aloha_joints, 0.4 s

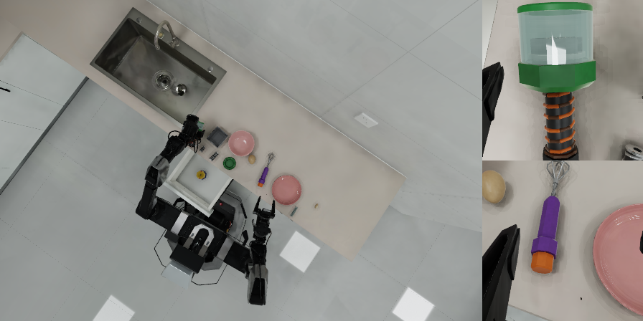R joints 26 93 -38 -32 -9 2, 379 -201 197, 90 22 -38, 24 -97 1, 65. L joints -7 136 -117 38 7 -10, 533 319 93, 52 7 -85, 15 -99 1, 79. Camera 422 -28 1478, 5 3 -100, 49 -87 0
[-0.116, 2.375, -2.046, 0.669, 0.126, -0.181, 0.85, 0.450, 1.628, -0.669, -0.559, -0.154, 0.040, 0.69]

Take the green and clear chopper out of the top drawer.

[-0.102, 2.390, -2.047, 0.693, 0.130, -0.195, 0.85, 0.450, 1.628, -0.669, -0.559, -0.154, 0.040, 0.69]
